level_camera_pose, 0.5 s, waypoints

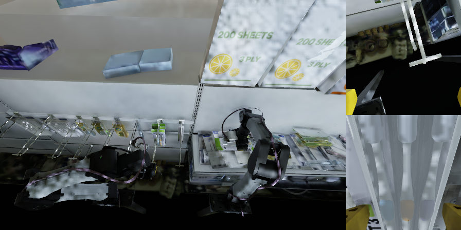R 398 772 393, 8 100 -1, 1 1 100, 69. L -136 644 212, 24 90 37, 94 -13 -31, 94. Camera 882, 0 79 62, 100 -1 0
R600693348508600499501501600069 L466661303524590537594487469094

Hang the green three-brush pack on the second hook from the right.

R600690348508600499501501600011
